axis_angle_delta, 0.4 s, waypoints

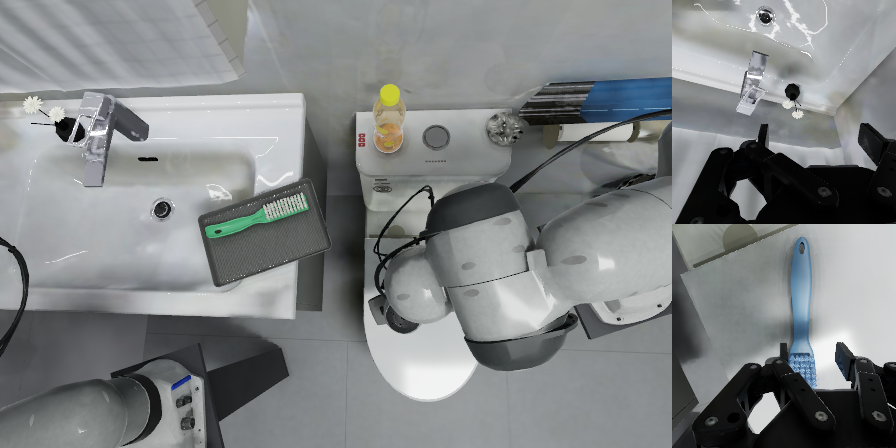R 54 -106 119, 18 -17 -97, -67 -74 0, 51. L 352 531 821, 50 1 -86, 0 100 1, 87. Camera 10 -13 1290, 24 3 -97, -31 -94 -11

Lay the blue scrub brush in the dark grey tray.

right position: 1.3 -0.9 -6.8; rotation: 0.44 0.41 0.80 0.9; gripper: 5.2
left gripper: 8.7
